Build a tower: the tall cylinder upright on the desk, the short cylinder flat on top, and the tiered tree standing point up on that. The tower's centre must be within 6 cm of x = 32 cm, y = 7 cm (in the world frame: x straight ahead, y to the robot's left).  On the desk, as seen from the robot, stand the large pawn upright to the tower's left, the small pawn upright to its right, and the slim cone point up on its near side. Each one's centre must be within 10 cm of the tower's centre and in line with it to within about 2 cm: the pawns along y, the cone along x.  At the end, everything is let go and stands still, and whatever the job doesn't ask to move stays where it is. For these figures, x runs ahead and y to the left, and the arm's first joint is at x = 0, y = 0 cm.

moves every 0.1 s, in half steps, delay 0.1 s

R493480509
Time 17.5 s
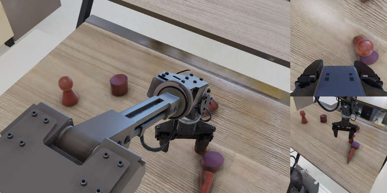C551 R515635327501600503400500503050

R482460519498498502500
R471468540500508500500
R457484559500516498500
R453496556498510500500
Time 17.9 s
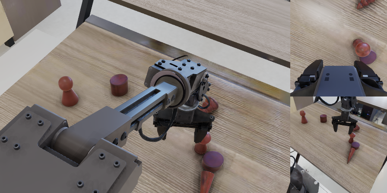C551 R513629334501600505401501515050

R449504556496512502500
R449508560496520502500
R458508547496512502500
R458508545496514502500
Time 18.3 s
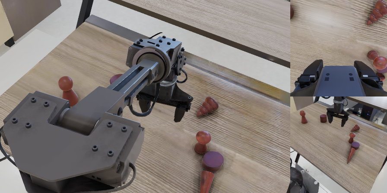C551 R505630345501600505404499529050

R451506554496524500500
R460506541496512500500
R458508541494510499500
R454508550494524499500
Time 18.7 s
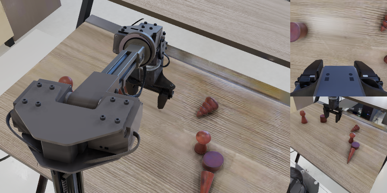C551 R499630354500600504412499548050

R463508539496512500500
R461510537496510500500
R456506550496522500500
R460508543496514500500
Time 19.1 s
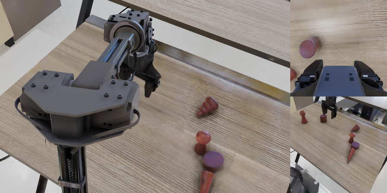C551 R493630364500600504422498563050

R461512537494508499500
R463510533494510499500
R465510533496506498500
R472510520496502498500
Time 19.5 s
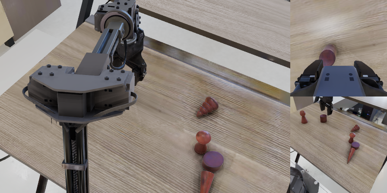C551 R488632371500600502429498570050

R479516512
R481516510498500498500
R481516510
R481514508498498498500
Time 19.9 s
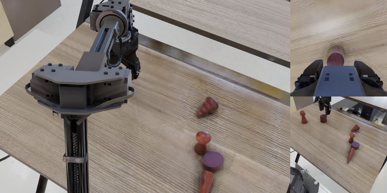C551 R486634373500600501431499572050

R483514509
R485514507498498498500
R490508499
R493502493496496500500
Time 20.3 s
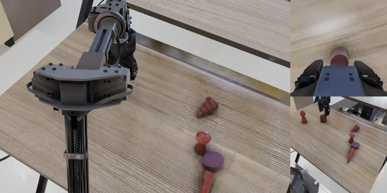C551 R485636374500600500432500574050

R493500493
R490500495
R492500497
R492500497
R492502497
R492502497
R492502497
R492502497
R492500497
R492500497
R492502497
R492502497
R492502497
R492502497
R492502497
R492502497
R492502497
R492502497
R492502497
R492502497
R492500499
R494500499
R494502499
R494502499
R494500498
R494522498
R494544498498494500500
R493556493496492500500
R489562491494494499500
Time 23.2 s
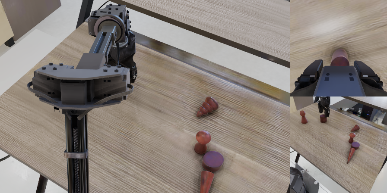C551 R485641374501600500432500573050

R492534495
R496504500498498500500
R496494500500498500494
R496498500500498500494
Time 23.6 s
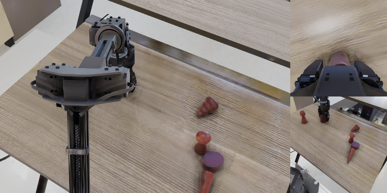C551 R484645374501600499431501573048

R496500500500498500487
R496500500500498500487
R496500498498498500487
R496502500498498500487
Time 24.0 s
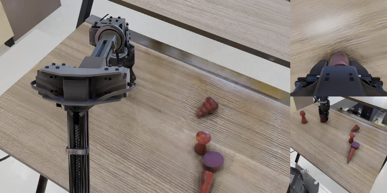C551 R484645374501600499431501573034

R496500500500498500487
R496500500500498500494
R496500500500498500494
R496486498498498500494
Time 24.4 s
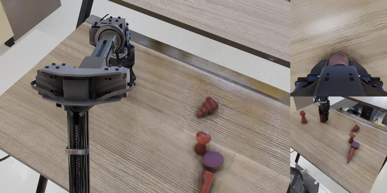C551 R484645374501600499431501573034

R496470498498498500504
R496446502
R495426508506496501500
R498454506506498501500
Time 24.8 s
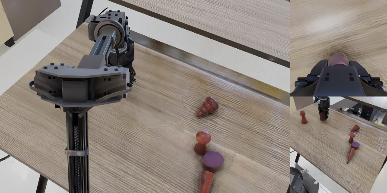C551 R484638374500600499431501573034

R498490502
R496506500
R496504498
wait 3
R496502498
hold
R514502479
R529504460
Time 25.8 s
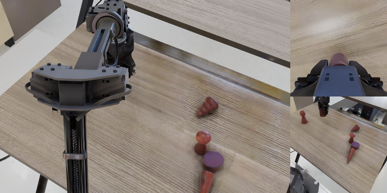C551 R484637372500600498430502571034

R542500449
R551496446
R550494452
R548496452500504500500
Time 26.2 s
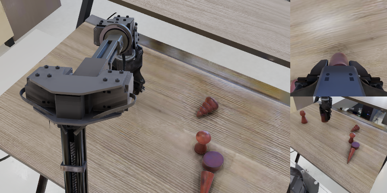C551 R491638361500600497429502571034

R551498448
R546498452
R546500454504506500500
R544504456
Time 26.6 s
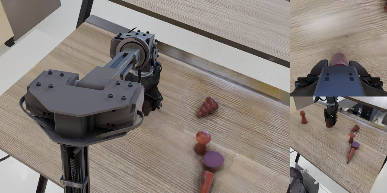C551 R499639352500600497429502570034

R535502465
R526512476
R519520484
R515520485
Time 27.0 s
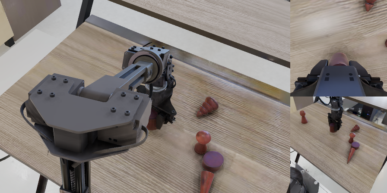C551 R504641346500600498430502571034

R511520491
R508520495
R506516497
R506518495498502500500
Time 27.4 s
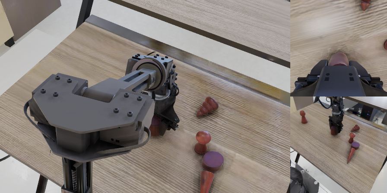C551 R505644345501600499430501571034

R506514497
R504502500
R501492506
R502494504502502500517
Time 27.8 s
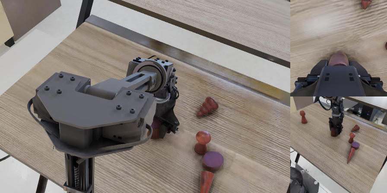C551 R505645345501600498430502571034

R502498502502502500517
R504498502502502500511
R502498502
hold
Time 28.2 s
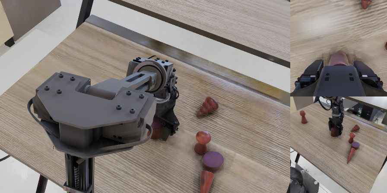C551 R505645345501600498430502571049

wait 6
R502472500
R502442500
R513426489513490493500
R524422476523480488500
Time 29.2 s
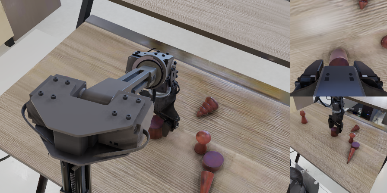C551 R505637345502600502428500570049

R536450457525478486500
R541482445525478484500
R543502441525478486500
R539510443525478486500
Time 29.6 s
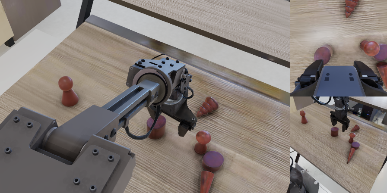C551 R513631335510598520415499553049

R539516443527482486500
R539518441525482488500
R539518443521486490500
R534516451519490492500
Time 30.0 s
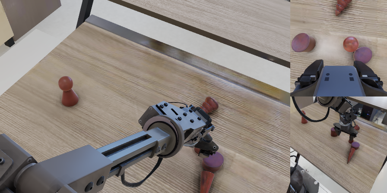C551 R520635326513591540406498535049

R528514458515494493500
R518508473508500497500
R512508477504502500500
R508512479504498500500
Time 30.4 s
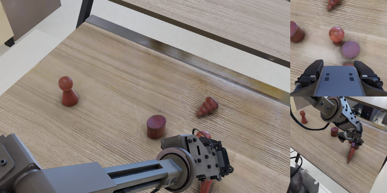C551 R524636320514587547405499530049

R506514478504500502500
R504512480504500502500
R504512482
R503512484502500502500
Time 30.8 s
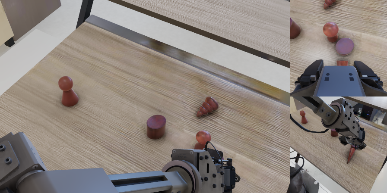C551 R526637317515585550404500529049

R504504494502498500500
R504496500500500498500
R502496502
hold
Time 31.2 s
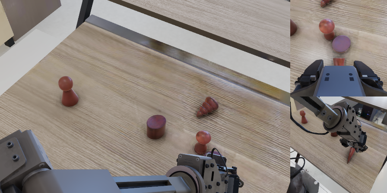C551 R527638316516585551404501529049

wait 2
R498522500
R500544500
R497554494498504504500
R493558483494506505500
R495530492498502504500
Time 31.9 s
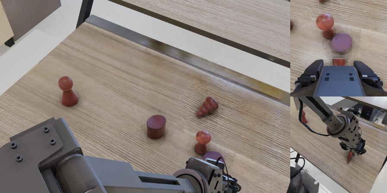C551 R527645316516584552404500528049

R496506502500500502500
R500498502500500500494
R500500502500500500494
R498500500500498500487
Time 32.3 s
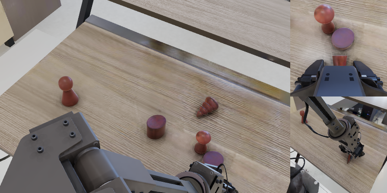C551 R527646316515585551404500528044

R498500500500500500487
R500500500500500498487
R500500500500500500487
R500500500500500500487
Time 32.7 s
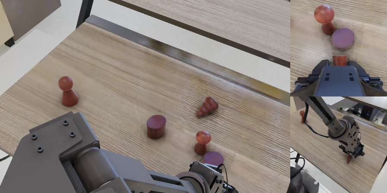C551 R527646316515585551404500528025

R498500500500500500487
R498502500500500500487
R500502500500500500494
R500500500500500500494
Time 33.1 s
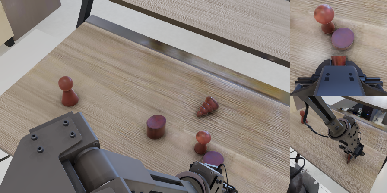C551 R527646316515584551404500528022

R500484500500500500494
R498468500500500500504
R504448500
R508434505504498494500
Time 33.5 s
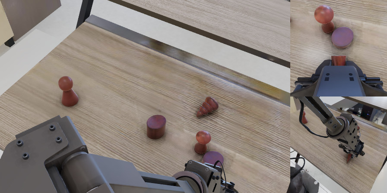C551 R526642315514586550405498530022

R508458505502500494500
R502492498
hold
hold
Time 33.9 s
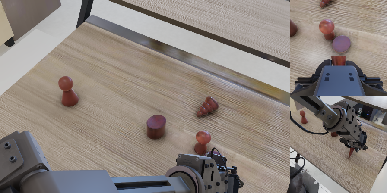C551 R527637316516584551405500530022

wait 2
R486498505486492495500
R471498512473484490500
R464496519471478488500
R468492523473476484500
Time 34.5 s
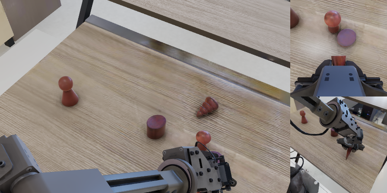C551 R522639315515592537403506523022

R472490522473476484500
R470492522471476488500
R470492520471478488500
R472494520471476488500
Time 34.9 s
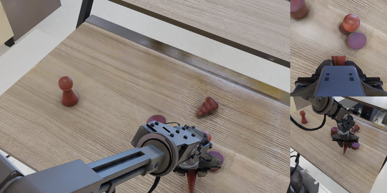C551 R519637318522595520402521507022

R470496518471476488500
R473498516469478487500
R473498516469478487500
R475498516469480487500
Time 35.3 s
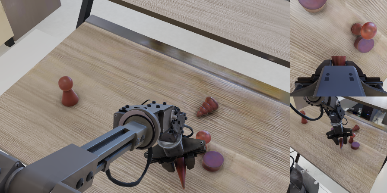C551 R514636319528596502405528488022

R475500514469480487500
R475500516469478487500
R475498514469478489500
R477498514469480487500
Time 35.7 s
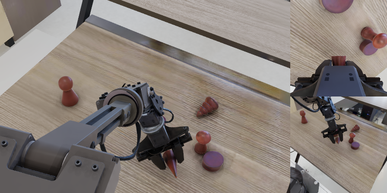C551 R510636321536592485410530469022

R477498514469480485500
R475500516469478487500
R475498516469480487500
R475498514469480487500
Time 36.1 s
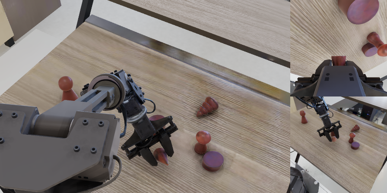C551 R506635322546583470417528452022

R475500514469478487500
R477498514467478485500
R475500514467478487500
R473502516469476487500
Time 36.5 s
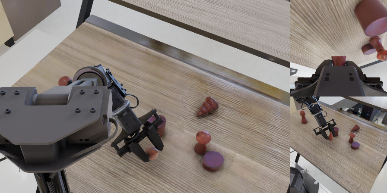C551 R502635323557571458426522436022

R473504516469478487500
R473506514467478487500
R475514514467478485500
R477520514467478485500
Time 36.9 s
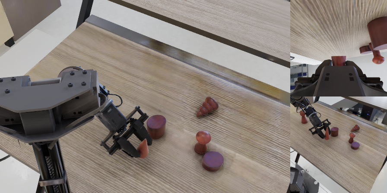C551 R498636325569555453437512423022

R483530511471480488500
R487532507477484490500
R492524503481488492500
R494518505490492497500
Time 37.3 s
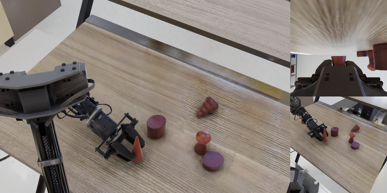C551 R496641326576542451446502416022

R493516507498494498500
R495516510502494498500
R495514510502494498500
R495510508
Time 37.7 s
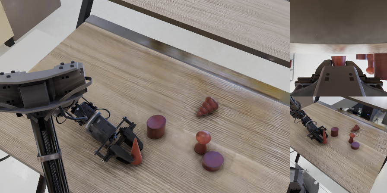C551 R496643326578540451447500415022

R498502502500498500500
R500498498500500500500
R500498498500500500528
R500498500500500500528
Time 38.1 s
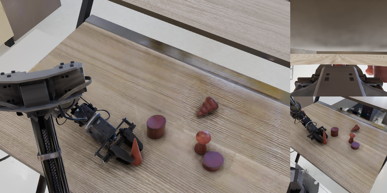C551 R495644326578540451447499415031

R498500502500500498519
hold
hold
hold
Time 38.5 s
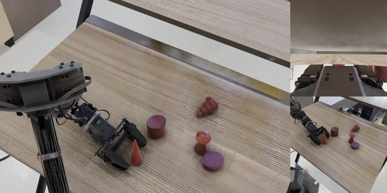C551 R495644326578540451447499415049

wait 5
R489472507
R479446512
R470428518509502511500
R468418523518502522500
R490424519524506528500
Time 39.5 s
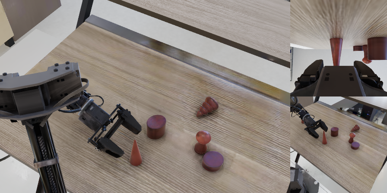C551 R491632331576546454447502415049

R513434515526508530500
R537456509525510532500
R556474503527512532500
R562488499527514532500
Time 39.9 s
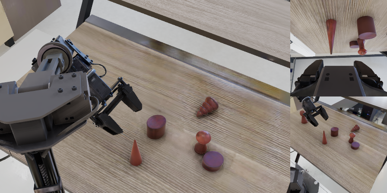C551 R495622334563568461444505417049

R560494497525514532500
R559500493523512532500
R561504491523512532500
R561504489523514532500
